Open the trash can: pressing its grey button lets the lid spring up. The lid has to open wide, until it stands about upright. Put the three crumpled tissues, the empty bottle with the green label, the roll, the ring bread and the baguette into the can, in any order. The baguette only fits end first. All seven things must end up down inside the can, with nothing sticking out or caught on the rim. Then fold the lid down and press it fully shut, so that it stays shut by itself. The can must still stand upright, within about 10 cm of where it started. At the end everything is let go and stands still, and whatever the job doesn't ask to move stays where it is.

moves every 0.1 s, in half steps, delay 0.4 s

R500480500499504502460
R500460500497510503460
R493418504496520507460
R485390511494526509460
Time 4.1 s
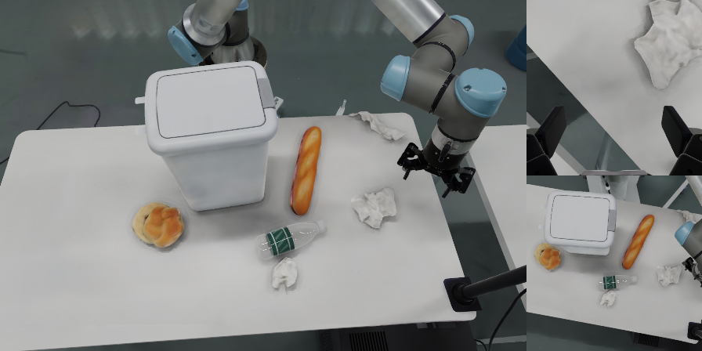C562 R600687342508599489581487443087

R462366525495534513460
R447362536493536513460
R427366549494538515466
R417376557494538515482
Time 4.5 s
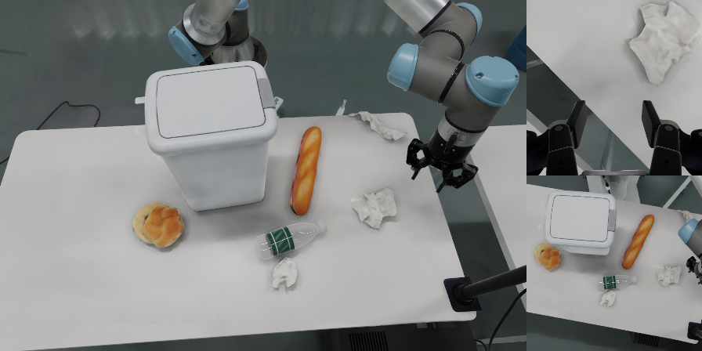C562 R598679343504599488577489436051

R405386562496538515492
R403390562496536514500
R394396557499534512500
R389400554499534512500
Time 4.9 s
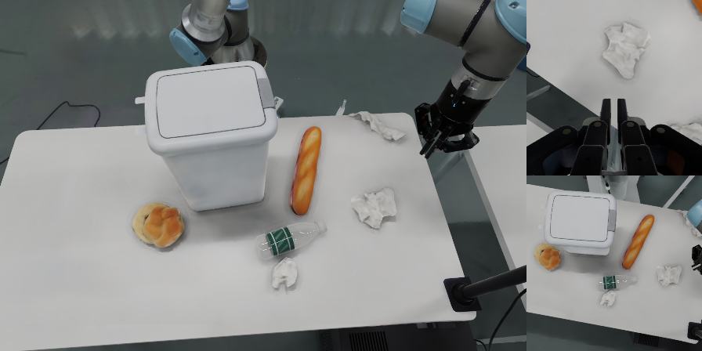C562 R588655350491598485561493421004

R377410545499532512500
R372416539499530512500
R361432528499526510500
R355442525500522508500
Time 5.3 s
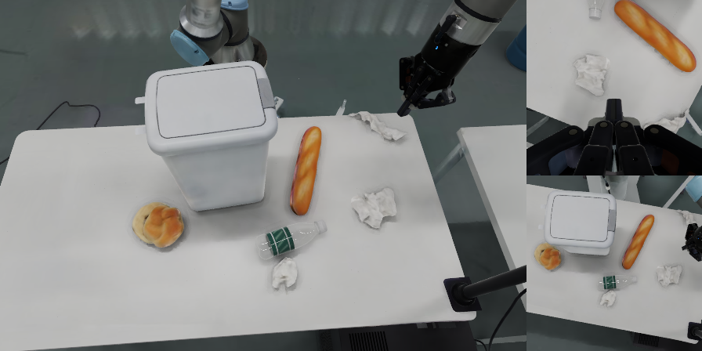C562 R570636361479597487542497409000

R347462510500518506500
R344474503501514504500
R346492489501508502500
R351502486
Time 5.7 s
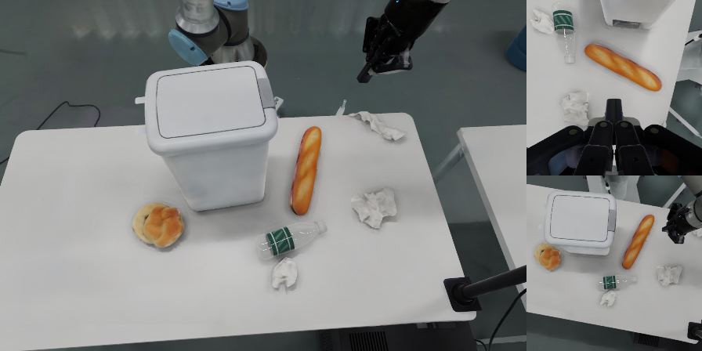C562 R546622368469595492525499403000

R384528485
R412546488
R456552493
R478544496
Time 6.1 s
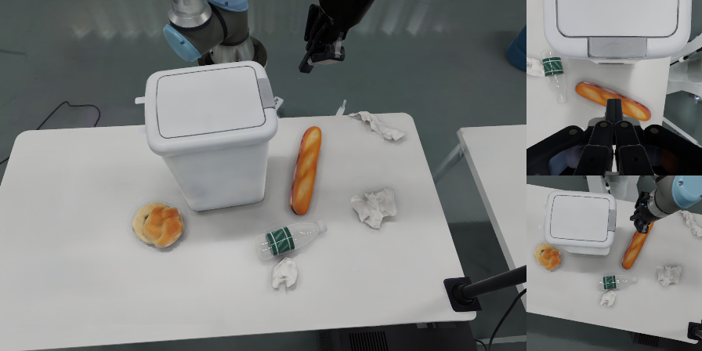C562 R518618368466594495517501402000

R496524499
R498510499
hold
hold
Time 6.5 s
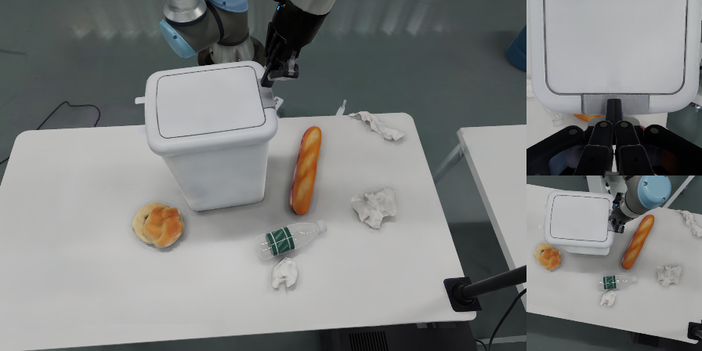C562 R504626366466594495517501402000

hold
R499504498
R499508498
R499512498
R498514499
R498514499
R498512499
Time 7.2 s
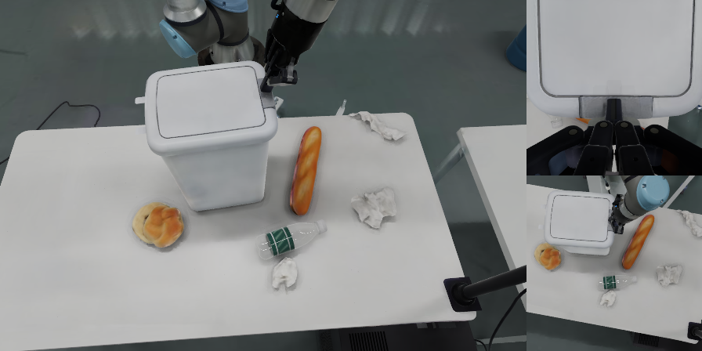C562 R504629366466594495517501402000

R500508500
R500510500
R500500500
R500500500
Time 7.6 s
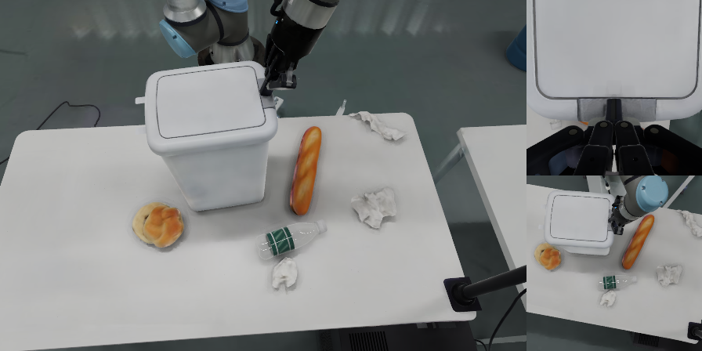C562 R503631365466594495517501402000

hold
hold
hold
hold
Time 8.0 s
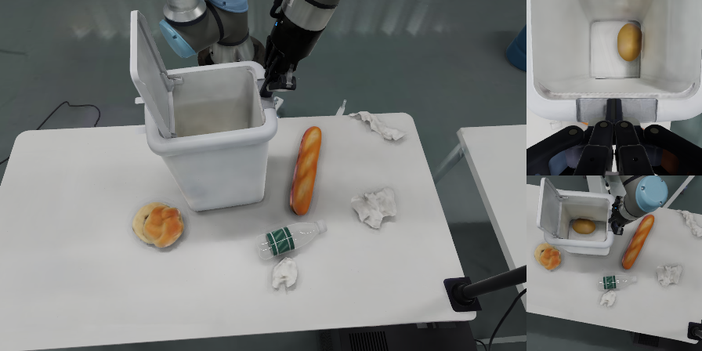C562 R503632365466594495517500402000

R509484504
R521466507499496502500
R529448530497480512540
R528448551492464523540
R524468576485442533540
R520494584482430539540
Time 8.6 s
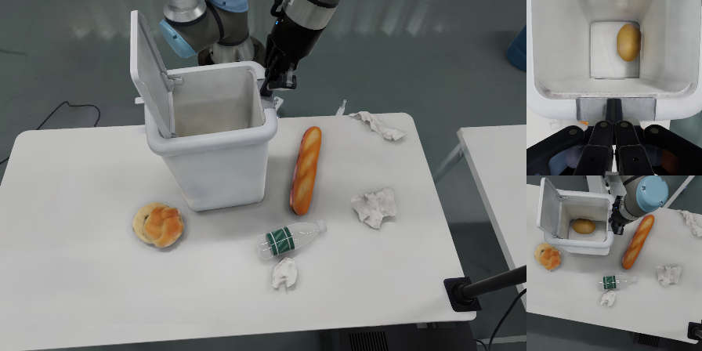C562 R504630366466594495517501402000

R538538578478420536540
R557566566478420529540
R583602546481424518535
R590616534484428512522
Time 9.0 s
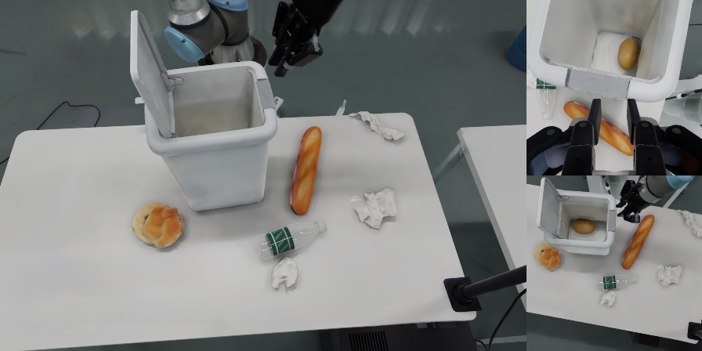C562 R509623376456587479542500409033

R588632519490440506509
R578636516491448504500
R563646510493460502500
R551652509493466502500
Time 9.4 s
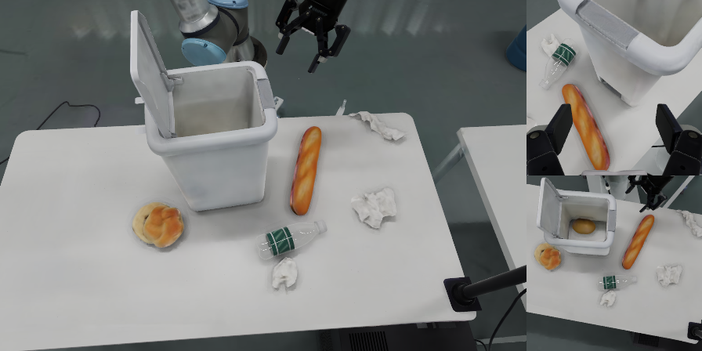C562 R520636387460575447580500440082

R535656507497478503500
R526658505498484501500
R516646502498490501500
R508634502498494501500
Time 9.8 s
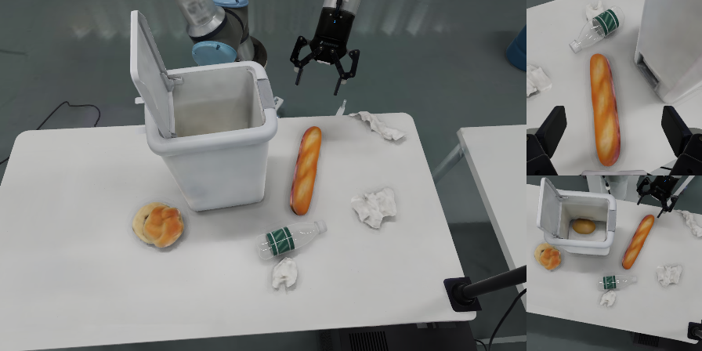C562 R535666389479570432595499470087

R504594501
R500566500
R500528500
R498512499
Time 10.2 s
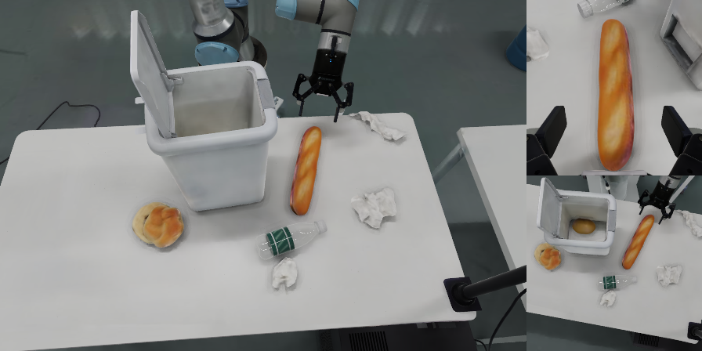C562 R539690390484569430597499477087

hold
hold
R500514500
R498530501500498500500
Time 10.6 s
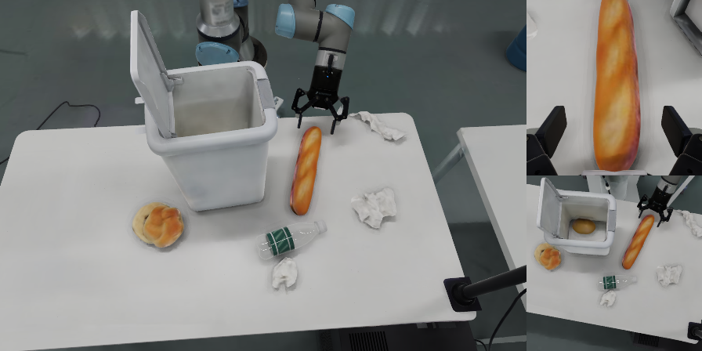C562 R539701390484569429597500478087

R498540501
R498536501
R499532502
R499530502
R502528501
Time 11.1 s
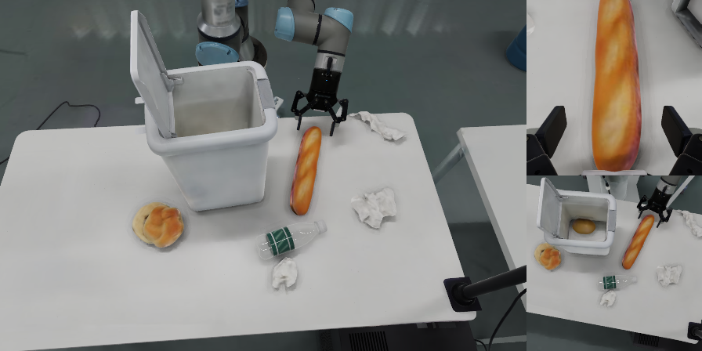C562 R539704390484569429598500478087

R502526501
R500516500500500500460
R498506499500500500460
R500498500500500500460
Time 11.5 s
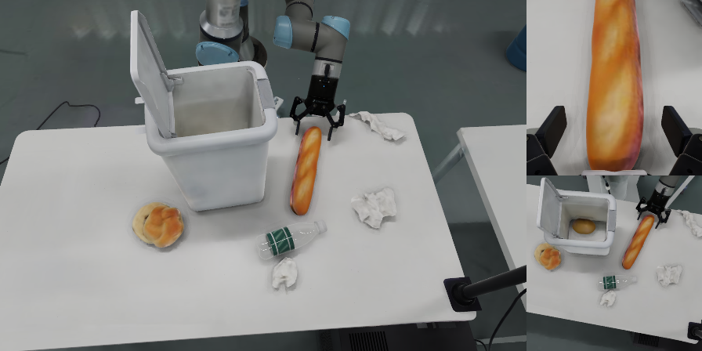C562 R538710390484569429598500479087

R500498500500500500460
R500498500500500500460
R502498501501500498460
R502498501501500498460
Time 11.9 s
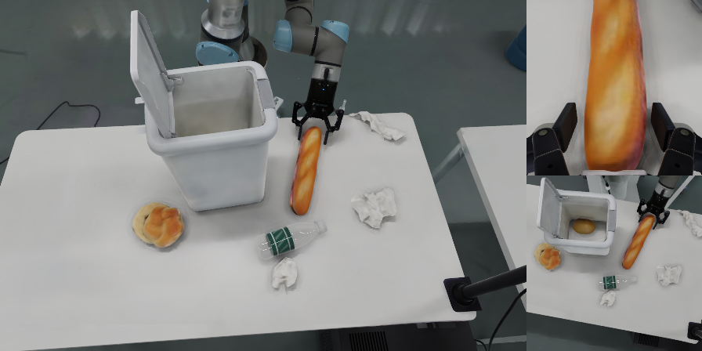C562 R538713390484569429598500479062

R502500501500500500460
hold
hold
hold
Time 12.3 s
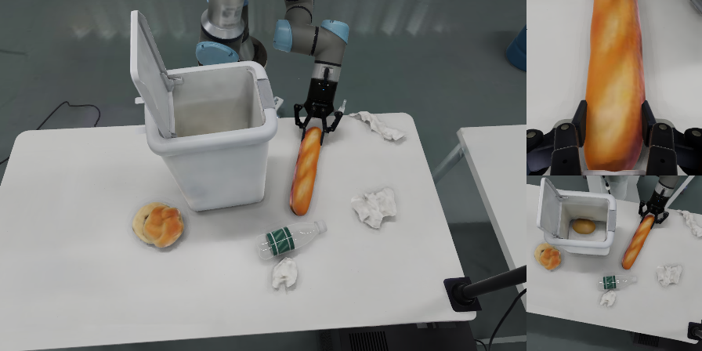C562 R538713390485569429598500479048

hold
R500480500
R500460500
R500416500502496499490
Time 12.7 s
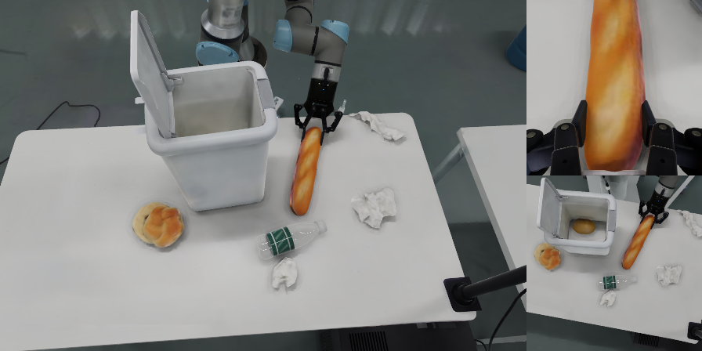C562 R538713390484569429598500478048

R500390500504492499490
R498360499511478497490
R499352498517466496490
R495344497527448499490
R495344497532440502490
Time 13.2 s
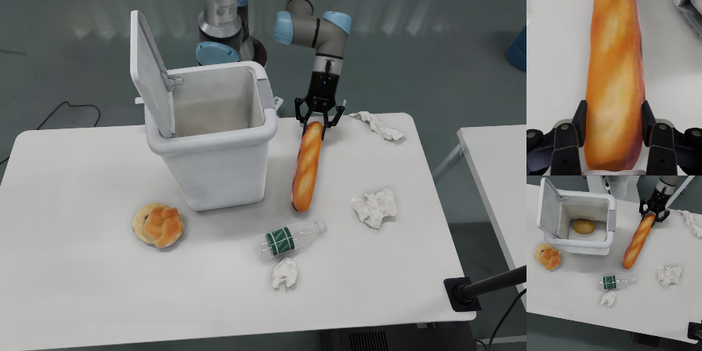C562 R538703391485569430598500480048

R492344498534432505490
R494344498533432507490
R492344500532432510490
R492342498531434514490
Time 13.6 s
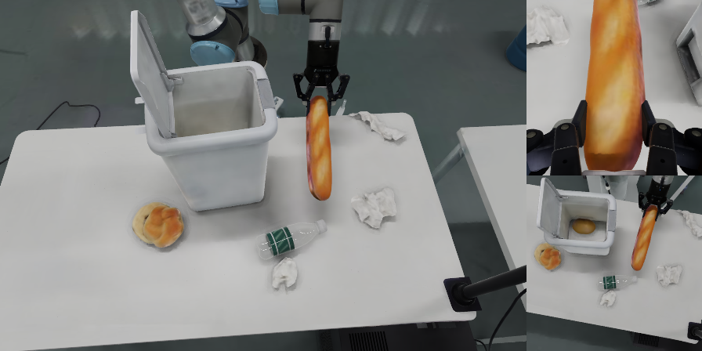C562 R538676390502578438600501504048

R490344499530432520490
R490344497527432522490
R488344499525432525490
R488344497522432526490
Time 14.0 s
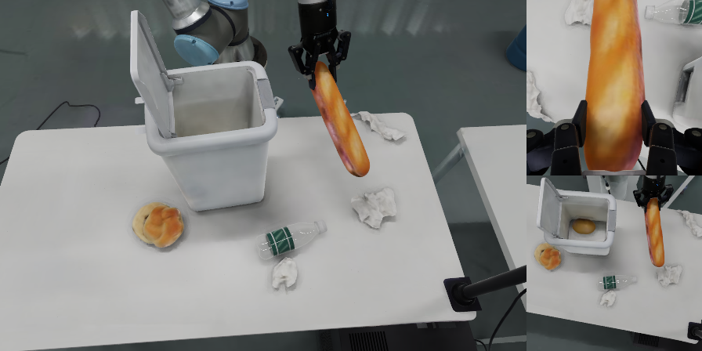C562 R537648390520590461589500546048

R479346493519428532490
R471348486516426535490
R453356475513422538490
R440364468508418541490
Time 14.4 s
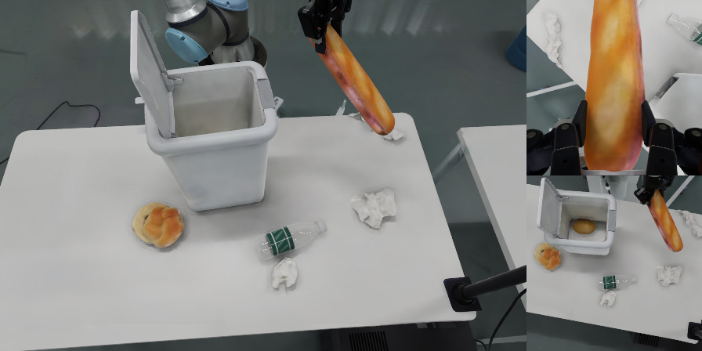C562 R535619390517597486561501579048

R420382457501416544490
R408394449497416545490
R390418437491418543490
R378434429488418540490
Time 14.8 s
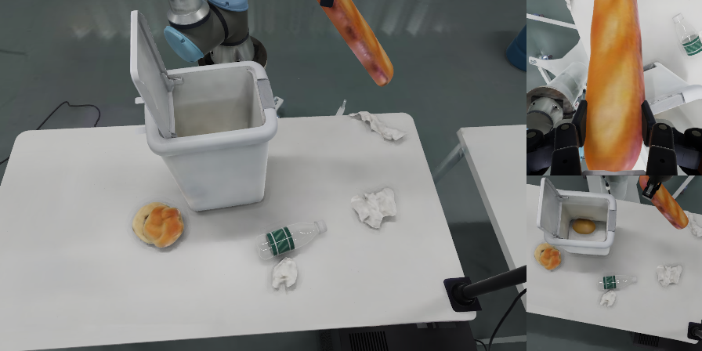C562 R529592387497600499517501598048

R367460424480424536490
R363472423479428532490
R374488428479440526490
R387496436482446520490
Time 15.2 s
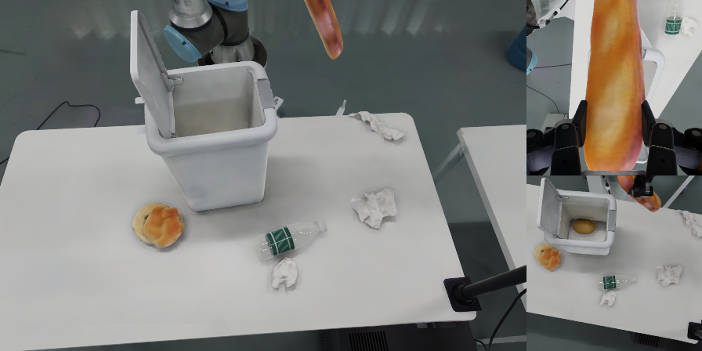C562 R511574377472595488464501593048

R421502455486464513490
R442502470490476508490
R474500487495490503490
R486500496
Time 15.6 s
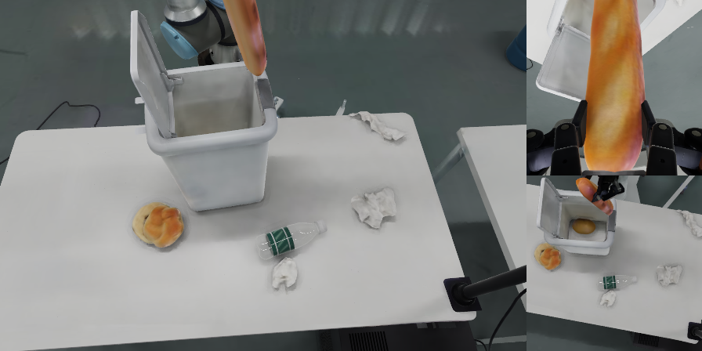C562 R488569363465586463428501569048

hold
hold
hold
R500520500
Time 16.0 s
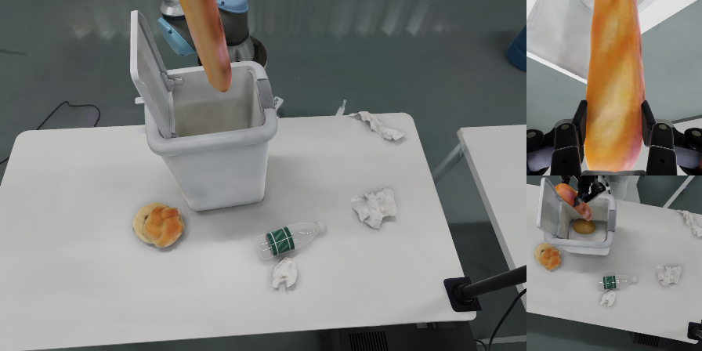C562 R479569358468582453418501558048

R500540500
R500582500
R500608500
R500634500
R500640500
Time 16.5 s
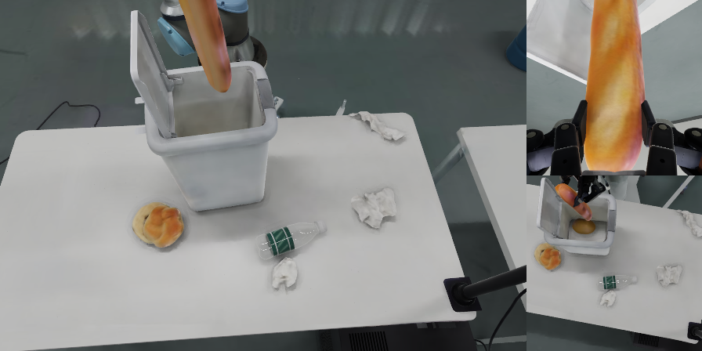C562 R479571358468582453418501558048

R500644500
R500644500
R500642500
R500642500
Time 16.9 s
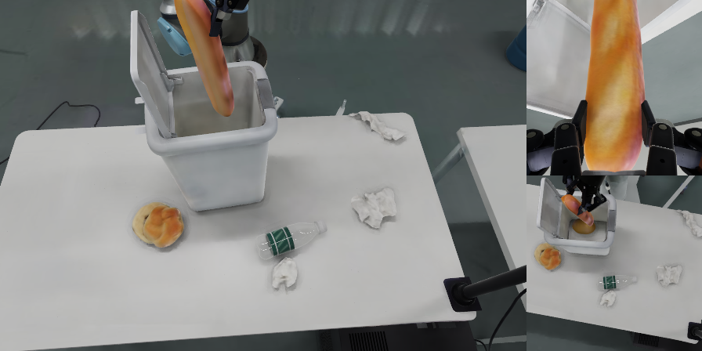C562 R479591358468582453418501558048

R500642500
R500644500
R490632489
R483620477
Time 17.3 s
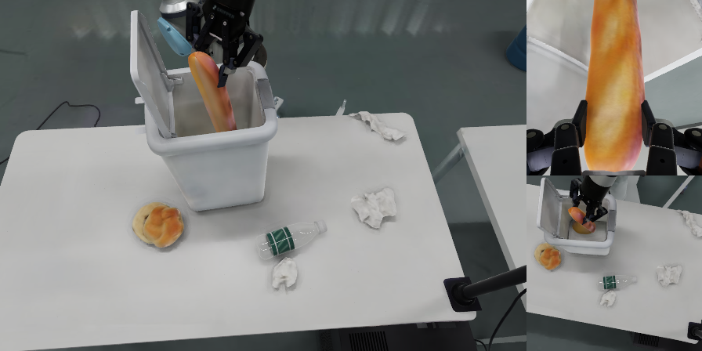C562 R479617358468582453418501558048

R474592466
R472574464
R475548469
R481536477
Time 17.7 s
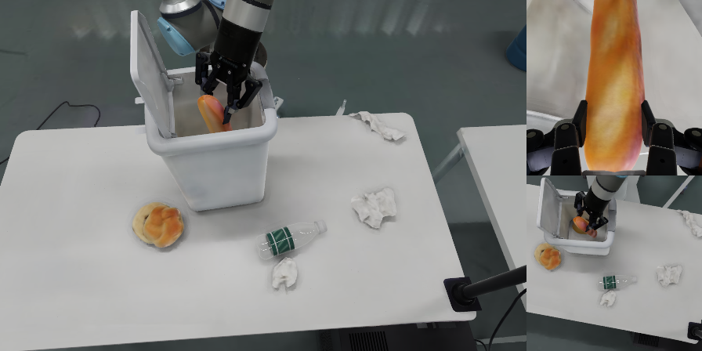C562 R478642357468582452418501557048

R488526484
R489524487
R494516492500500500524
R497508497500500500524
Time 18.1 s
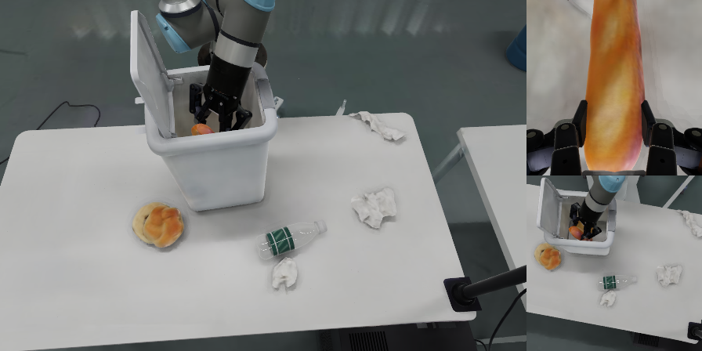C562 R474654351468582453418501557048

R498502499500500500524
R498502499500500500519
R498502499500500500506
hold
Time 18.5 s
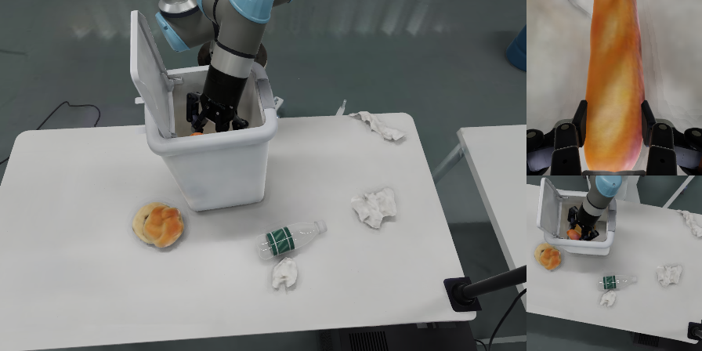C562 R472658348468582452418501557050

hold
hold
hold
hold
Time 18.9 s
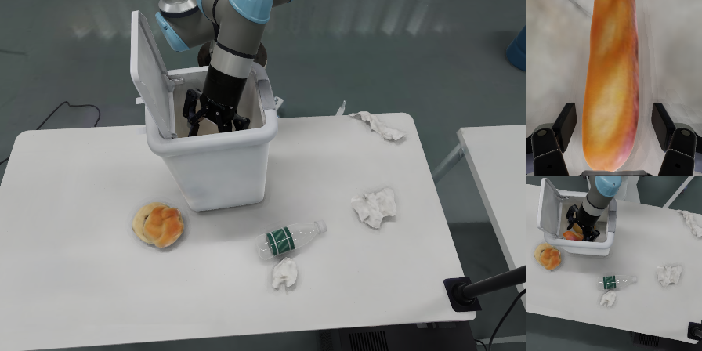C562 R472657348468582452418501557072

hold
R508484510
R513466520
R526434536
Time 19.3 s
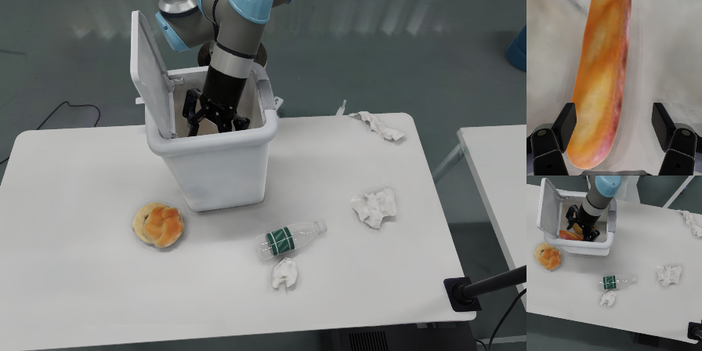C562 R472658348468582452418501557072

R532418543
R538406551
R538406551
R541404548
R545404543498502499500
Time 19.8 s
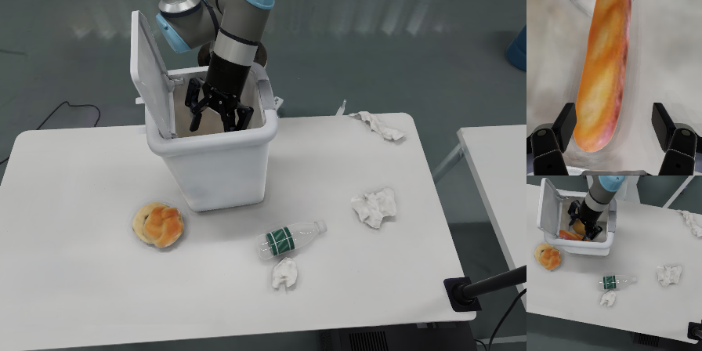C562 R475649354468582453418501558072

R555420512498508501515
R564434484495512503515
R580462432495520505515
R590478401492524506500
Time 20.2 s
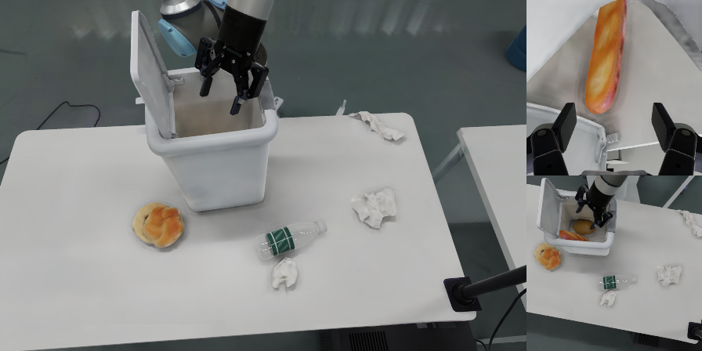C562 R481634362467582453418501558072

R596498376492530508500
R596504376492530508500
R596522378492534508500
R595536380491536510500
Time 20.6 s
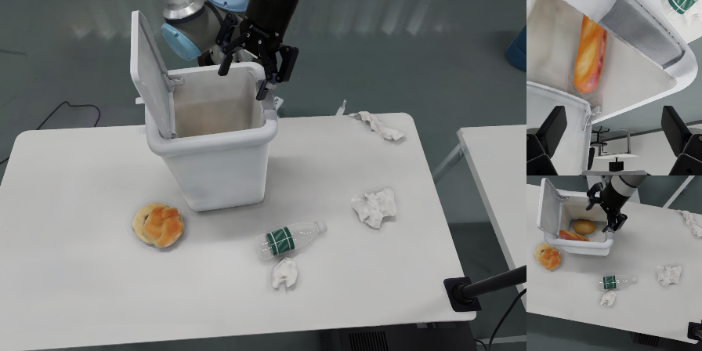C562 R494624357462580454424501565087

R579564401491536510500
R566582420493532511500
R541614453496528509500
R529632468496524509500
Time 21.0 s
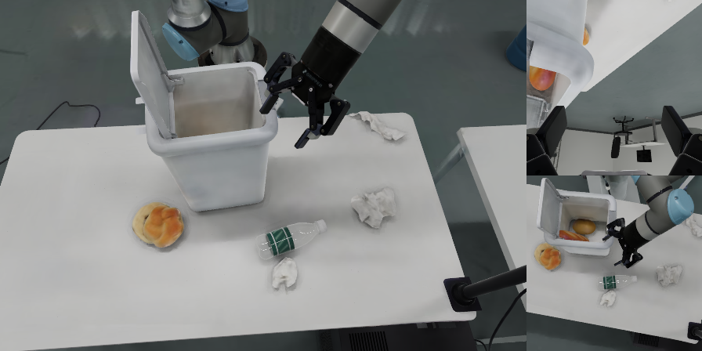C562 R511626334449575459438501579087

R516652486496518507500
R513656489497514505500
R510660494499508504500
R507660496499506502500
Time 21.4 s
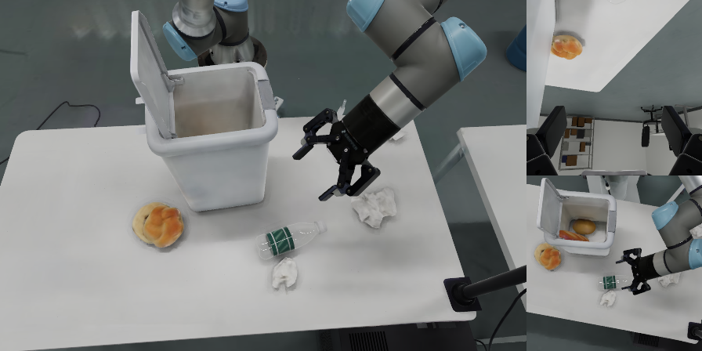C562 R522642321437570468455501590087

R504648499
R504634499
R502594501
R502566501
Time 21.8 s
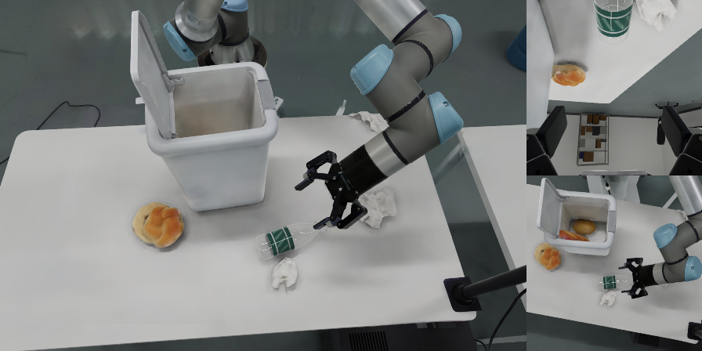C562 R524671319432568472463501593087

R500528500
R502514501
hold
hold
